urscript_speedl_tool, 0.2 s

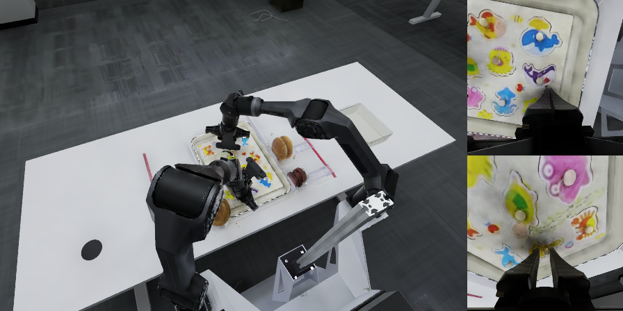R -29 722 575, -8 97 22, -99 -10 7, 18. L 35 723 343, 22 96 15, 56 0 -83, 0. Camera 748, 0 82 57, 100 0 0

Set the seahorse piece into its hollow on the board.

speedl(in_tool([0.001, -0.001, 0.002, 0.00, 0.00, 0.00]), a=5) # right
rq_move(211) # right
speedl(in_tool([0.000, 0.000, 0.000, 0.00, 0.00, 0.00]), a=5) # left
rq_move(255) # left
